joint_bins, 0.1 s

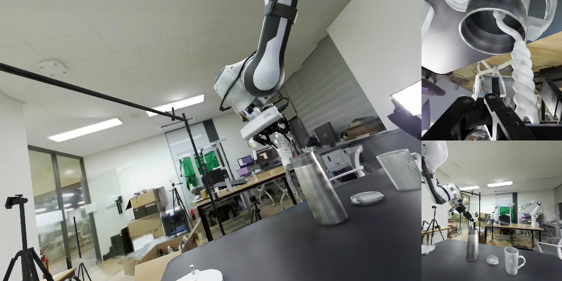R joints -6 22 31 -111 -67 126 98, 662 141 297, 48 -47 -74, 58 81 -13, 50. Camera 21 411 263, 98 -3 21, 5 -94 -34

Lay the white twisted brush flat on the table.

128 128 128 128 128 128 130 132
